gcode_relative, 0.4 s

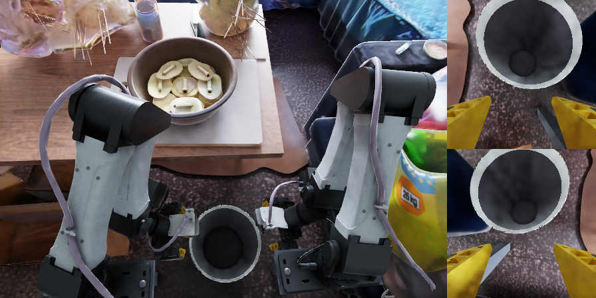R 109 -164 268, -10 51 -85, 100 5 -9, 93. L 115 90 263, -8 -49 -87, -100 4 7, 90. Camera 15 3 983, 45 -7 -89, -8 -100 4

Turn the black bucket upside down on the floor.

T1 G91 G1 X-2.1 Y4.6 Z-51.2 A2.0 B0.5 C0.3 S94.0
T2 G91 G1 X-2.2 Y-3.1 Z-50.8 A-2.1 B0.6 C-0.2 S90.5
